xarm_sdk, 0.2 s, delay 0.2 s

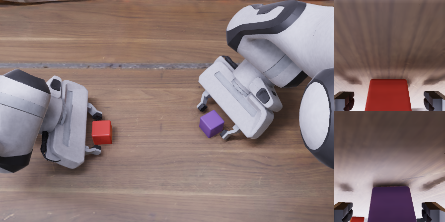R 583 -119 25, -41 63 -65, -84 -54 1, 78. L 549 153 23, 5 -75 -66, 100 7 0, 78. Camera 85 -11 795, 56 0 -83, 0 -100 0
right.set_servo_cartesian([582.8, -118.5, 25.4, 178.7, 49.2, -58.6])
right.set_gripper_position(850)
left.set_servo_cartesian([549.5, 152.9, 23.4, -179.7, 48.4, 94.4])
left.set_gripper_position(850)

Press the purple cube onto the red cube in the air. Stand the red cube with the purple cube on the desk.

right.set_servo_cartesian([578.7, -119.4, 26.7, 179.5, 48.3, -57.5])
left.set_servo_cartesian([549.4, 154.9, 22.5, -179.9, 48.1, 94.1])
